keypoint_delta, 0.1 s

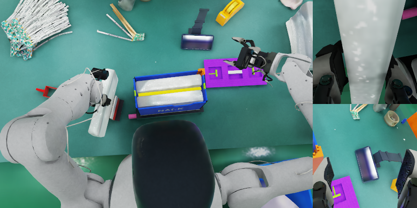R 281 936 363, -81 38 44, 29 -40 87, 85. L -235 1078 181, 1 100 0, 98 -1 -21, 44. Camera 1279, 0 99 16, 100 0 0

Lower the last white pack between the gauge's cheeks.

R500500500501498504499502496 L500525500482501502519501494
